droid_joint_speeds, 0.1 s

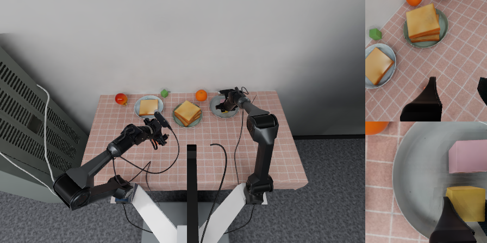R joints 9 122 -87 0 41 1, 467 -228 30, 30 4 -95, 14 -99 0, 31. L joints -38 64 -47 1 39 16, 239 120 190, 49 -37 -79, -78 -59 -20, 59. Camera -194 10 976, 52 2 -85, 0 -100 -2

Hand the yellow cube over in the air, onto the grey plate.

[-0.01, 0.01, -0.02, 0.02, 0.01, -0.01, 0.42, 0.00, 0.00, 0.00, 0.00, 0.00, 0.00, 0.38]
